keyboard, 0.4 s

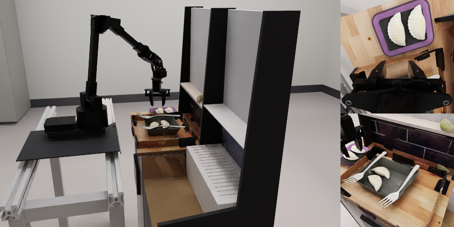R -51 381 1223, 2 100 1, 100 -2 -9, 36. Camera 451, 0 33 94, 100 0 0

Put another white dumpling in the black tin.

> d2 f6 w27 q4 x1
